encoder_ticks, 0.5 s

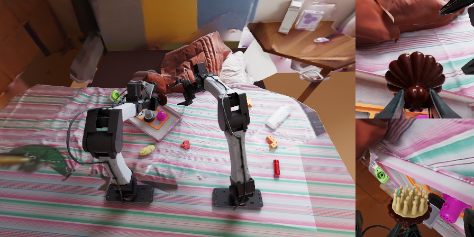R joints 17 135 112 -38 -47 76, 488 50 101, 10 80 -60, -68 -38 -62, 93. L joints -1 99 54 4 28 5, 445 146 107, 66 -48 -58, -42 -87 25, 24. Camera -160 4 842, 56 4 -83, 4 -100 -2
2241,3586,3323,1620,1514,2918,93,2042,3179,2666,2093,2370,2106,24

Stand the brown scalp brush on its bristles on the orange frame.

2135,3314,3053,1671,1505,2902,94,2038,3419,3276,1303,2138,2325,9
